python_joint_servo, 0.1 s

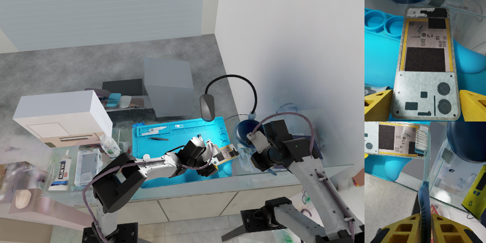R joints 6 57 51 -68 -4 -17, 192 -279 145, 28 10 -95, 40 -92 3, 10. L joints -55 114 62 7 12 9, 254 -116 33, 23 -69 -69, -94 -34 3, 69. Camera -88 20 909, 53 -3 -84, -10 -99 -2
right.servo_j([0.105, 0.990, 0.896, -1.184, -0.062, -0.301])
right.gripper.move(0.010)
left.servo_j([-0.962, 1.992, 1.084, 0.130, 0.215, 0.154])
left.gripper.move(0.069)

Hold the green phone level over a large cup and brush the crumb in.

right.servo_j([0.129, 1.019, 0.845, -1.147, -0.073, -0.291])
right.gripper.move(0.000)
left.servo_j([-0.962, 1.996, 1.109, 0.162, 0.212, 0.157])
left.gripper.move(0.056)
